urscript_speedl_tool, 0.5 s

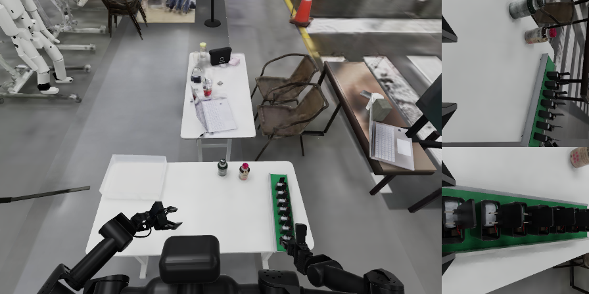R 374 1193 367, 3 78 63, 100 0 -5, 72. L -178 1127 449, 79 51 35, 40 0 -91, 69. Camera 1307, 2 78 62, 100 -3 0

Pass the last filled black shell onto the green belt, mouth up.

speedl(in_tool([-0.022, 0.001, -0.099, 0.00, 0.00, 0.00]), a=5) # right
rq_move(81) # right
speedl(in_tool([-0.001, 0.000, 0.000, 0.00, 0.00, 0.00]), a=5) # left
rq_move(87) # left
